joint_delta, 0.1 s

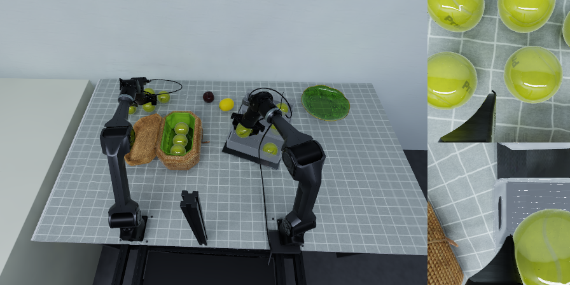R joints 19 112 -92 8 65 37, 388 -125 127, 11 16 -98, -34 -92 -19, 62. L joints 6 135 -122 0 58 0, 567 352 81, 38 4 -92, 9 -100 0, 84. Camera -166 -21 934, 52 2 -86, 3 -100 -1

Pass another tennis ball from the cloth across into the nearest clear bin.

R506531553504409492469 L499563452500480499499
